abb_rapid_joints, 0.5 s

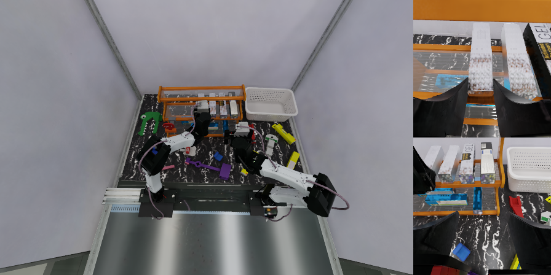R joints 53 65 40 9 50 12, 296 -114 235, 98 5 -18, 5 -100 1, 84. L joints -40 106 66 26 -43 -10, 460 70 191, 98 8 -17, 8 -100 0, 41. Camera -152 17 975, 49 2 -87, 3 -100 -1
T_ROB_R: MoveAbsJ [53.3,65.2,40.4,8.8,49.7,11.8], vmax, fine, tool0;
T_ROB_R: g_MoveTo 84.3;
T_ROB_L: MoveAbsJ [-40.2,105.7,65.6,26.0,-43.4,-9.7], vmax, fine, tool0;
T_ROB_L: g_MoveTo 40.8;

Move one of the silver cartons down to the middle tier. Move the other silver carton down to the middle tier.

T_ROB_R: g_MoveTo 84.4;
T_ROB_L: MoveAbsJ [-39.7,105.8,65.6,26.4,-41.8,-9.2], vmax, fine, tool0;
T_ROB_L: g_MoveTo 0.0;
